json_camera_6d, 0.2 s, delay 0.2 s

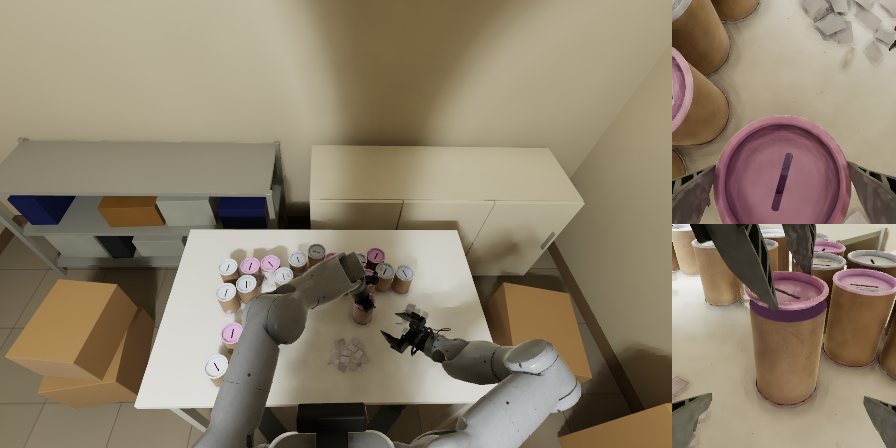R 185 336 1165, -68 -22 69, 68 -55 49, 81. L 100 266 1196, 29 51 81, 39 71 -58, 70. Camera 1208, 3 -64 -77
{"right": {"position": [0.185, 0.336, 1.165], "rotation": [-0.273, -0.804, -0.528, 0.677, -0.551, 0.488], "gripper": 0.081}, "left": {"position": [0.100, 0.266, 1.196], "rotation": [0.874, -0.486, -0.004, 0.392, 0.710, -0.585], "gripper": 0.070}}

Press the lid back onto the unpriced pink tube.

{"right": {"position": [0.185, 0.336, 1.165], "rotation": [-0.272, -0.804, -0.528, 0.678, -0.550, 0.488], "gripper": 0.083}, "left": {"position": [0.099, 0.273, 1.205], "rotation": [0.876, -0.483, -0.005, 0.390, 0.713, -0.583], "gripper": 0.055}}
